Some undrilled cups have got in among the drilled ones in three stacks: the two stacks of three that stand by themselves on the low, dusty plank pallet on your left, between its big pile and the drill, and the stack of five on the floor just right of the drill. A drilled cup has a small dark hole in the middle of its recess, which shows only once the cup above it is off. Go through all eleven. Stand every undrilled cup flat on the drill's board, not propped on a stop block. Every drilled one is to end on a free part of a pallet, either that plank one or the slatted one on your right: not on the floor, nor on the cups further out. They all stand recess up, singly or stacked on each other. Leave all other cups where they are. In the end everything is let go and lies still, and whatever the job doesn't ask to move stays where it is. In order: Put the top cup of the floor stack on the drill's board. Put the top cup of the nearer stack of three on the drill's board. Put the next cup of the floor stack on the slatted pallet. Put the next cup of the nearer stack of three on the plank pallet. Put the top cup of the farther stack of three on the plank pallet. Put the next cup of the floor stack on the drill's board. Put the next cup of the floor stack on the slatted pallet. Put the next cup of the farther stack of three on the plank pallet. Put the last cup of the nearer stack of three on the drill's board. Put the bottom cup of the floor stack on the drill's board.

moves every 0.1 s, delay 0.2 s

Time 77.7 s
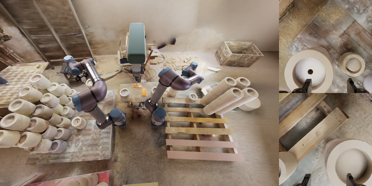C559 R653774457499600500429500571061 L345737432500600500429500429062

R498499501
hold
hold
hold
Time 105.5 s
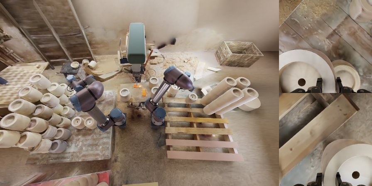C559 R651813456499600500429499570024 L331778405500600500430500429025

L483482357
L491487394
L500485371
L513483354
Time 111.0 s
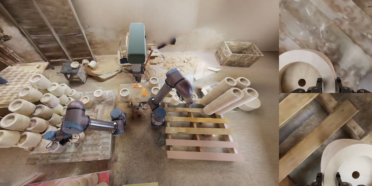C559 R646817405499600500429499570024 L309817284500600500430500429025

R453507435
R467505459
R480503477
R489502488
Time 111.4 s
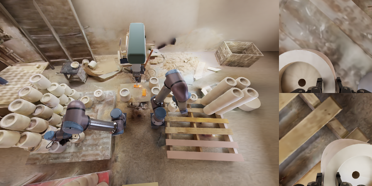C559 R634819385499600500429499570024 L309817284501600500430500429025

R495501494
R498500497
hold
hold
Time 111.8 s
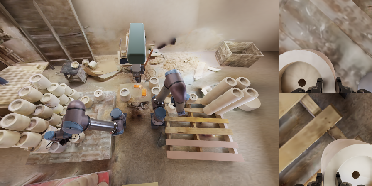C559 R631819382499600500429499570024 L309817284501600500430500429025

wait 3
R502501505 L502501499
R503503509 L504502499
R503506511 L506503498
R503508512 L507504498
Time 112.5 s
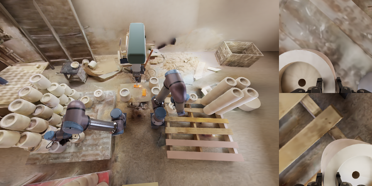C559 R631819382500600500429500570024 L309817284500600500430500429025

R502510509 L506505497
R501511506 L505506498
R500510503 L503508498
R500509502 L502510499
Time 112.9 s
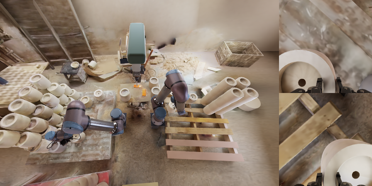C559 R632821385499600500429499570024 L310818284500600500430500429025

R500507501500500500519 L502511499
R500505501500500500519 L502510500
R499503500500500500528 L502507500500500500519
R499501500500500500528 L501505500500500500519
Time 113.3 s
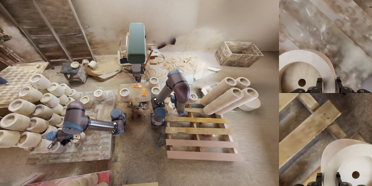C559 R632823385500600500429500570024 L310820284500600500430500429025

R499497500500500500530 L501504500500500500528
R498494500500500500518 L501503499500500500528
R498491500500500500510 L501502499500500500528
R499490500500500500509 L502502499500500500513
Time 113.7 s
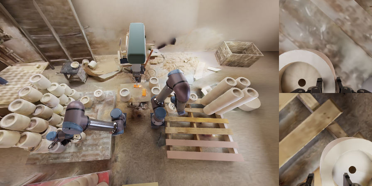C559 R632823385500600500429500570052 L310821284500600500430500429040

R499486500 L502495499500500500514
R500483500 L501489500500500500509
R500485500 L500488500500500500509
R501482500 L500483500500500500509
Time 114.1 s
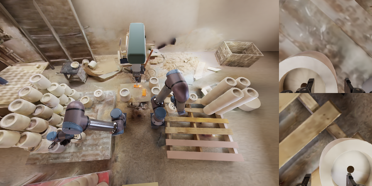C559 R632820385500600500429500570061 L311821284500600500430500429053

R500481500 L499480500500500500505
R500484500 L499482500
R500488500 L498486500
R500493500 L498490500
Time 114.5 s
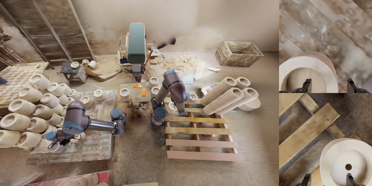C559 R632816385500600500429500570061 L311818284500600500430500429062

R501496500 L498494500
R501498500 L498495500
L498496500
L498497500
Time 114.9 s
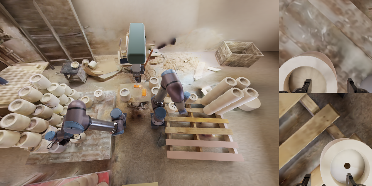C559 R632814385500600500429500570061 L311816284500600500430500429062

L499498500
hold
hold
hold
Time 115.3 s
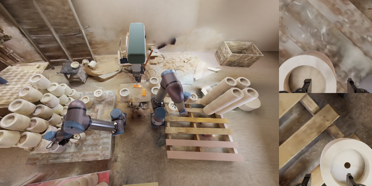C559 R632814385500600500429500570061 L311815284500600500430500429062

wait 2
L496500508
L484499532
L467496568
L452494611
L459495599
L456494632
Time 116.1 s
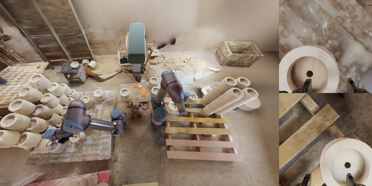C559 R632814385500600500429500570061 L306814293500600500430500429062

L470496602
L470494637
L480496607
L484493643
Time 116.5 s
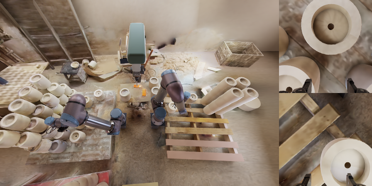C559 R632814385500600500429500570061 L296813321500600500430500429062

L491495612
L499493643
L502495610
L511494634
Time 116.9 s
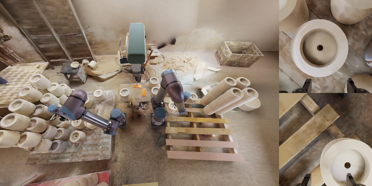C559 R632814385500600500429500570061 L292811351500600500430500429062

L511496601
L519495615
L525495612
L525496598
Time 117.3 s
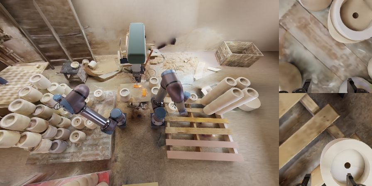C559 R632814385500600500429500570061 L295809383500600500430500429062

L520498571
L513499544
L508501524
L504501512
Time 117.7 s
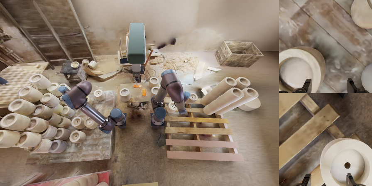C559 R632814385500600500429500570061 L300808401500600500430500429062

L502502506
L501502503
L501502501
hold
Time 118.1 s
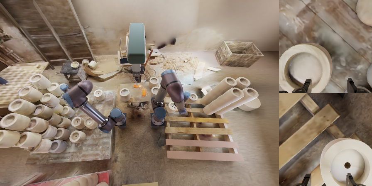C559 R632814385500600500429500570061 L301808404500600500430500429062

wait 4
R504500504
R514501516
R529505535
R543511559
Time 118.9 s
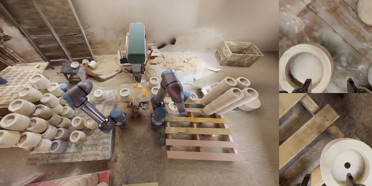C559 R633814386500600500429500570061 L301808404500600500430500429062

R553519584
R556529609
R543526592
R536534607
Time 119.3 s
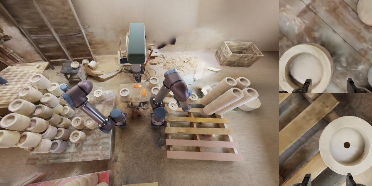C559 R645817403500600500429500570061 L301808404500600500430500429062

R526543617
R517536595
R509543604
R500546603
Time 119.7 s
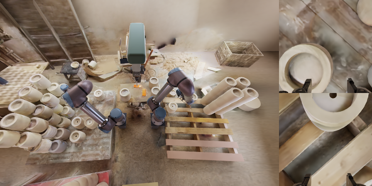C559 R653825426500600500429500570061 L301808404500600500430500429062

R494547598
R491540581
R492529556
R493519534
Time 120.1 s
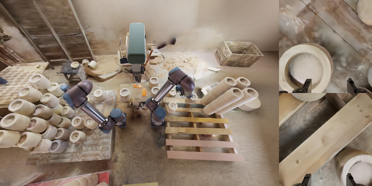C559 R654835449500600500429500570061 L301808404500600500430500429062

R496511518
R497506509
R498503504
R499502502
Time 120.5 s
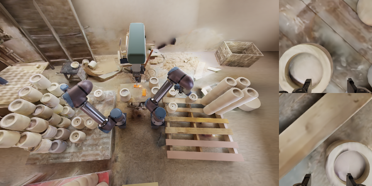C559 R652839457500600500429500570061 L301808404500600500430500429062

R499502500
hold
hold
hold
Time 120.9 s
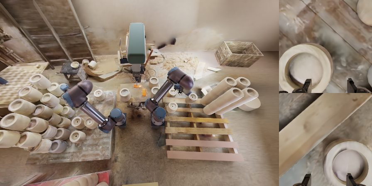C559 R652839458500600500429500570061 L301808404500600500430500429062

hold
hold
R500501499500500500484 L502504499500500500484
R500503499500500500484 L504508498500500500484
R500504499500500500484 L505513497500500500484
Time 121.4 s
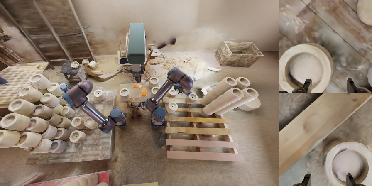C559 R652840458500600500429500570061 L301808404500600500430500429062

R499505499 L507517496
R499506499 L507520496500500500491
R499507498 L506521497
R499507498 L505522498
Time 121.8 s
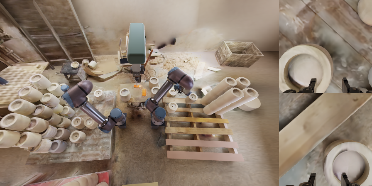C559 R652841457500600500429500570045 L302811403500600500430500429046

R499507498 L504522498
R499507499 L503522499
R499507499 L502522499
R499507499 L502521499
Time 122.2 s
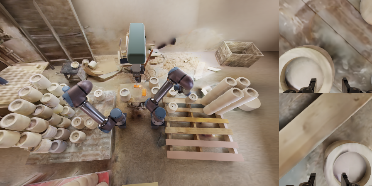C559 R652842457500600500429500570045 L303815403499600500430500429046

R499507499 L502519499
R499507499 L502517499
R499507499 L502515499
R499507499 L501513499
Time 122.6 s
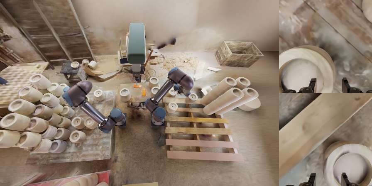C559 R651844457500600500429500570045 L303819403499600500430500429046

R499507500 L501511500
R499507500 L501509500500500499460
R499507500 L501507500500500499460
R500507500 L501505500500500499460
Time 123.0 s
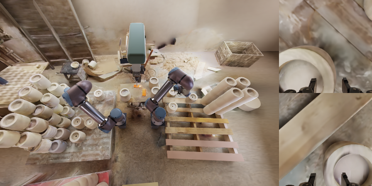C559 R651845456500600500429500570045 L303822403499600500430500429046

R500507500 L501503500
R500508500 L501502499500500500463
R500507500 L501501499500500500473
R500507501 L501499499500500500473
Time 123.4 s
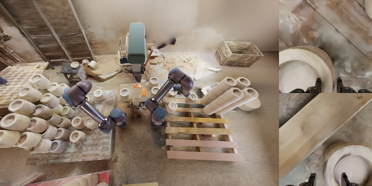C559 R651847456500600500429500570045 L303823403500600500430500429028

R501507501 L501498499500500500473
R501507501 L501492499
R501507501 L501486499
R501507501 L501480499
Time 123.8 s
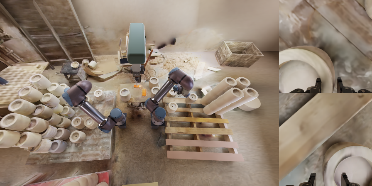C559 R651849456500600500429500570045 L303823403500600500430500429028

R501507501 L500475500
R501508501 L499474500
R501509501 L499473501
R501510501 L499472501
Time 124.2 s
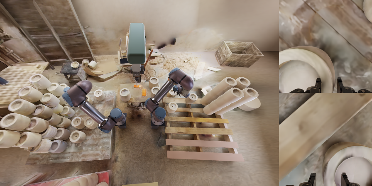C559 R651851456500600500429500570045 L303819403500600500430500429028

R501510501 L499472501
R500509501 L499472500
R500508501 L499472500
R500506501500500500460 L499472500
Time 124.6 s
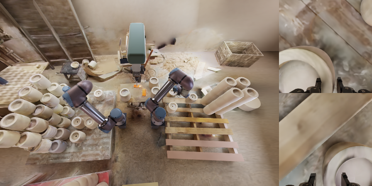C559 R651853456500600500429500570045 L303813403500600500430500429028

R501504501500500500460 L499472501
R501502501500500500460 L499472501
L499472501
R501500501500500500469 L499478500
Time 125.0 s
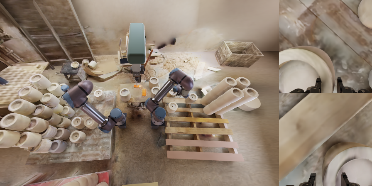C559 R651854456499600500429500570031 L303807403500600500430500429028

R501500501500500500474 L499479500
R501499501500500500474 L499480500
R500499500500500500474 L499481500
R500496500 L499479501
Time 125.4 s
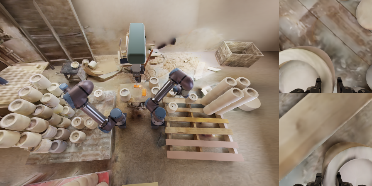C559 R651854456499600500429500570026 L303802403500600500430500429028

R500493500 L499477500
R500487500 L499475500
R500481500 L499473500
R501476501 L499473500
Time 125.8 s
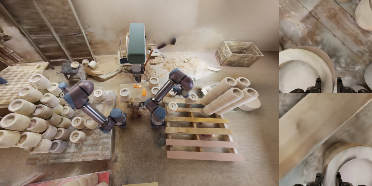C559 R651854456499600500429500570026 L303798403500600500430500429028

R500474501 L499472500
R500479501 L499478500
R500485500 L499484500
R500490500 L499489500
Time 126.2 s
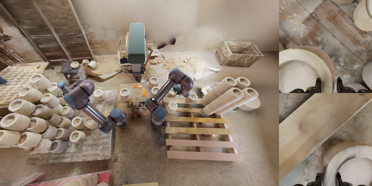C559 R651849456499600500429500570025 L303792403500600500430500429028

R500494500 L499493500
R500496500 L499495500
R501497501 L500498500
R501497501
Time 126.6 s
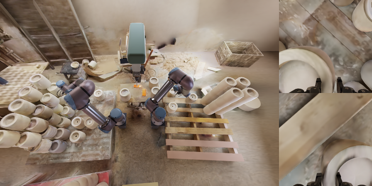C559 R651847456499600500429500570025 L303789403500600500430500429028

R501498501
hold
L500502500
L500502500
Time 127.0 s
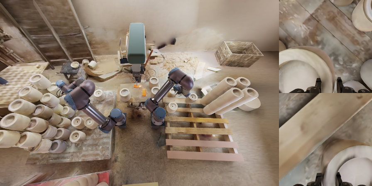C559 R651847456499600500429500570025 L303789403500600500430500429028

hold
hold
hold
hold
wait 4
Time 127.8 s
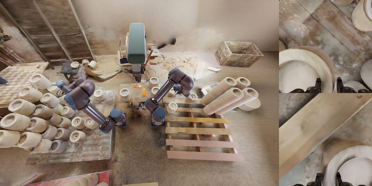C559 R651846456500600500429500570025 L303790403500600500430500429028

hold
L504498505
L514494519
L532489539
L555481562
L580475583
L569478570
L589475579
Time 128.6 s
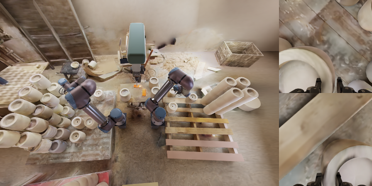C559 R651847456499600500429500570025 L312787413500600500430500429028

L610472584
L593477567
L617473571
L589480550
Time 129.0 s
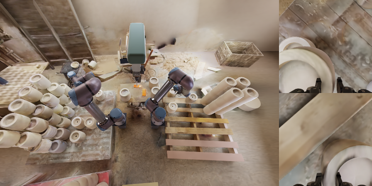C559 R651847456499600500429500570025 L334781433500600500430500429028

L614477553
L637474550
L615479539
L634477534
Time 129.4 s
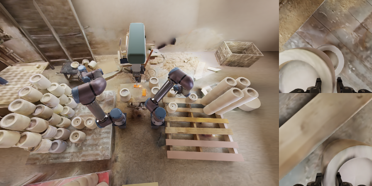C559 R651847456499600500429500570025 L359776446500600500430500429028

L599483521
L616482515
L629481507
L605485503
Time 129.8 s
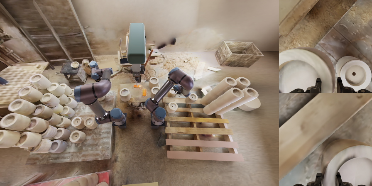C559 R651847456499600500429500570025 L388771454500600500430500429028

L613485495
L612486487
L612487480
L604489476
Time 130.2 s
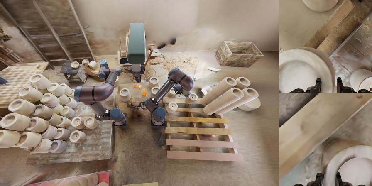C559 R651847456499600500429500570025 L415767454499600500430500429028

L588491475
L564494479
L541496485
L524498491
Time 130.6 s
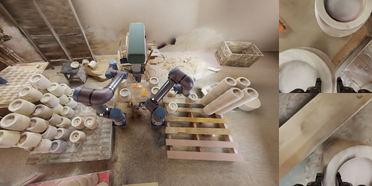C559 R651847456499600500429500570025 L439764449499600500430500429028

L512499495
L506499497
L503499498
L502499499
